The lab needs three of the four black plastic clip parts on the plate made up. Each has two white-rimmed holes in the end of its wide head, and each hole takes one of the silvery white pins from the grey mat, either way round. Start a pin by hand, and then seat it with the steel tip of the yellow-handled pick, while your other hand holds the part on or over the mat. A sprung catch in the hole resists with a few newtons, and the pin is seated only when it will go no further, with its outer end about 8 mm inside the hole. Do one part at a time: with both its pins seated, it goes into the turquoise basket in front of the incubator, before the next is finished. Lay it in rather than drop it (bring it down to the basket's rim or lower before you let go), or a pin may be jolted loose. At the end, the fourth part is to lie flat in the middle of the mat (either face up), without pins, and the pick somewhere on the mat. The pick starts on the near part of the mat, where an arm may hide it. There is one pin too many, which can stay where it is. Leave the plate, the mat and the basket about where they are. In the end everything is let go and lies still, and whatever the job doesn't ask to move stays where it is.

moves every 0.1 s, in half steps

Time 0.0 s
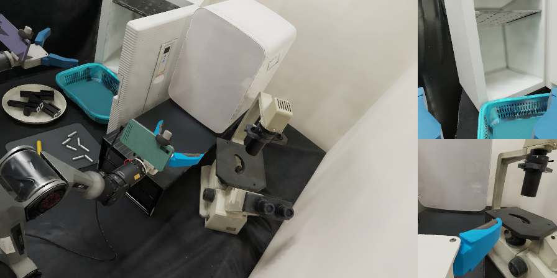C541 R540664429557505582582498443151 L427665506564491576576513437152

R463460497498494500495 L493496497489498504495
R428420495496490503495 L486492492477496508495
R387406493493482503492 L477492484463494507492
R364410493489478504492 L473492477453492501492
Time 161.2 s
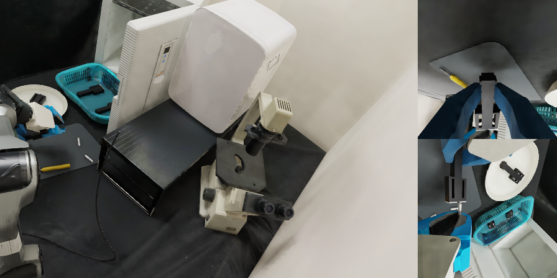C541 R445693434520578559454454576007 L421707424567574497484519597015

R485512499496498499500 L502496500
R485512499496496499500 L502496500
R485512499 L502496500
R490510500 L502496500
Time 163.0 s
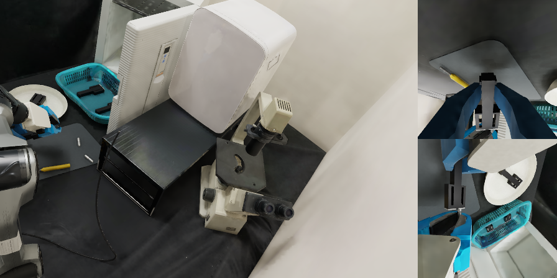C541 R442694434518578559452455575007 L421706424568574497484519597015

R491504496
R491506496
R493506497
R495506497
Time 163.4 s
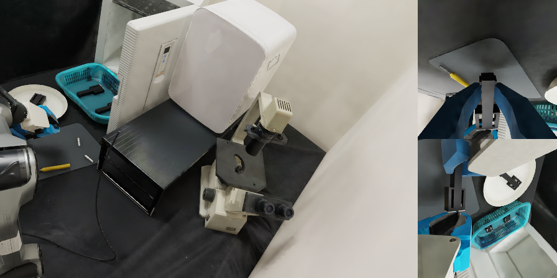C541 R441694434518579559451455575007 L422706424568573497485519597015

R497506496 L498504498
R497506496 L498504498
R497506496 L498504498
R498506498 L498504498
R498506498 L498504498
R498506498 L498504498
R498506498
R498506498
R498504498
R500504498
R500504498
R500504498
R500504498
R500504498
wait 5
R500500500500500500514
R500500500500500500511
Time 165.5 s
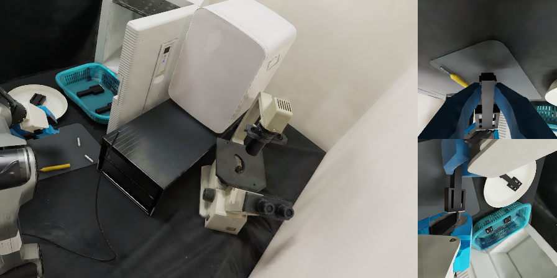C541 R441694433518579559451455575014 L421706424568574496485519597015

R500500500500500500506
hold
hold
hold
R511482496
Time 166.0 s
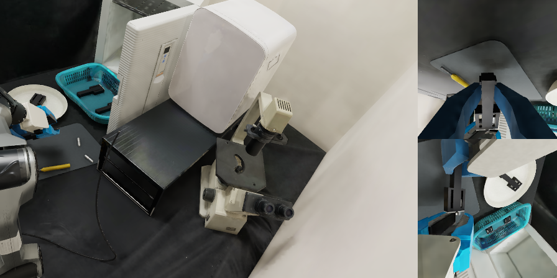C541 R441694433518579559451455575018 L421706424568574496485519597015

R523466492
R546470497496522511500
R566478506494548523500
R565498510491574538500
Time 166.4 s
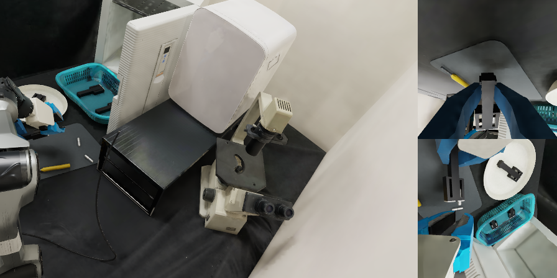C541 R446690434519582555465454582018 L421706424568574496485519597015

R551518509487590547500
R538530505484598554500
R531532502482602556500
R529532501482604556500
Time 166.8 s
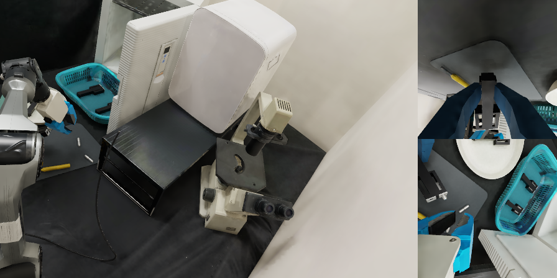C541 R452695436519591537525459588018 L421706424568574496485519597015

R526532499482604556500
R524534497486602558500
R524536499491600561500
R525548503490588555500
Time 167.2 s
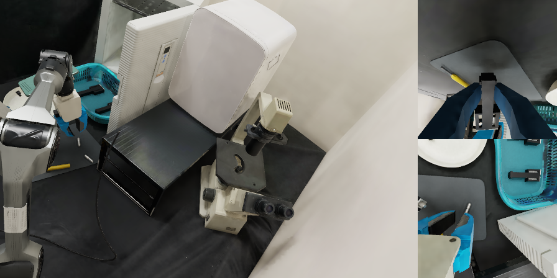C541 R455700437506597523578481560018 L421706424568574496485519597015

R526558507489578549500
R515556503488548531500
R506552499489526516500
R498528500493510507500
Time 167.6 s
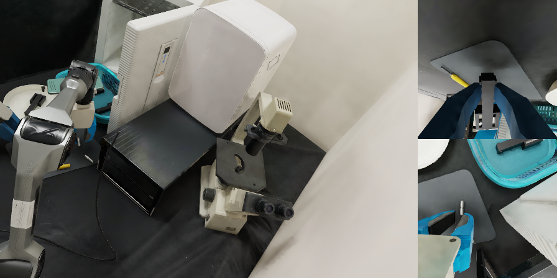C541 R459710438497599516593497538018 L421706424568574496485519597015

R496510501
R496498503
R498494500
R498496500
R498496500
R498496500
R500496500
R500496500
R498496498
R498496498
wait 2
R500504498
R500510498
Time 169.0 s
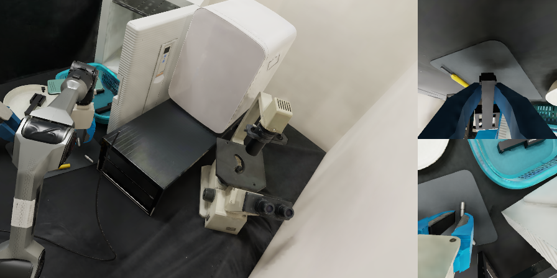C541 R458711438496599515593498537018 L421706424568574496485519597015

R500518498498502500500
R500524500
R500526500
R502524498498500500500
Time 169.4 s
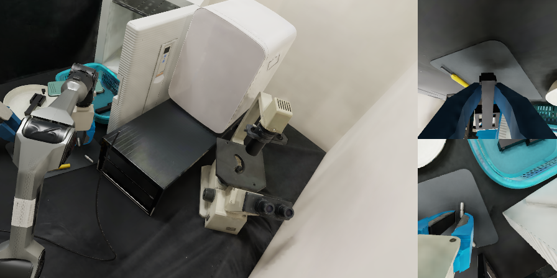C541 R458713438496599515593499537018 L421706424568574496485519597015

R502522498
R502522498
R500518500
R500516500
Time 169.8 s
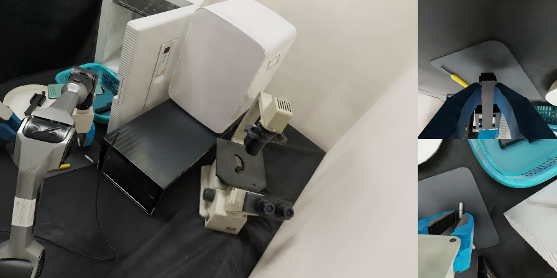C541 R458716438496599514593499536018 L421706424568574496485519597015

R500514498
R500510498
R502510498
R502506498
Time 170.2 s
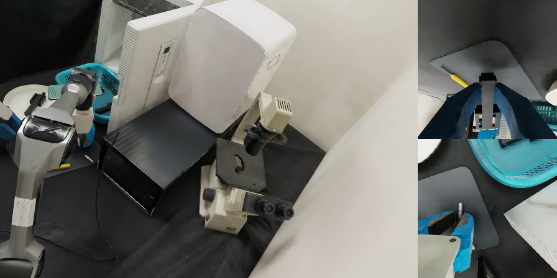C541 R458716438496599514593499536018 L421706424568574496485519597015

R500506498
R500506498
R500506498
R500506498
R500506498
R500506498
R502506498
R500504498
hold
R500504498
R500504498
R500504498
R500504498
R500504498
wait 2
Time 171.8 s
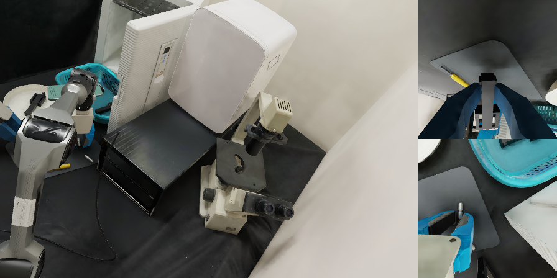C541 R458717438496599515593499536018 L421706424568574496485519597015

hold
R500502498498500500495
R500504498498500500495
R502502500498500500493
R504502501500500498494
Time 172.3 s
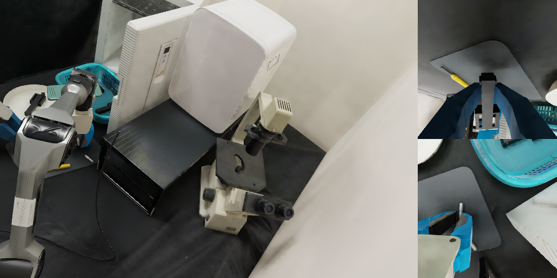C541 R457717438494599514593500536009 L421706424568574496485519597015

R506500501500500498495
R509500502500500498495
R509500502500500498495
R509500502500500498495
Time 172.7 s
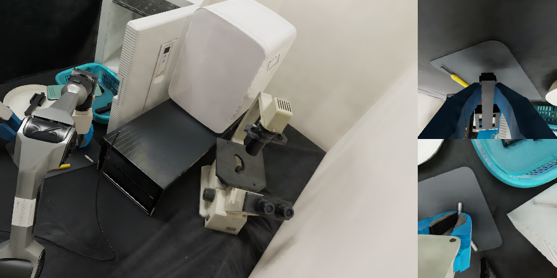C541 R457717438494599514593500536006 L421706424568574496485519597015

R511500502499500496506
R511500502
R506476501
R506452499
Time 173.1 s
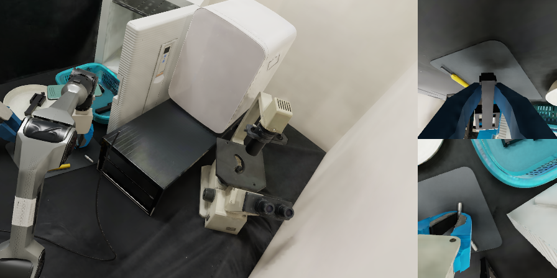C541 R457716438494599513593501536007 L421706424568574496485519597015

R503426493508468480500
R499408486518436464500
R497408484525404448500
R491416487530390441500
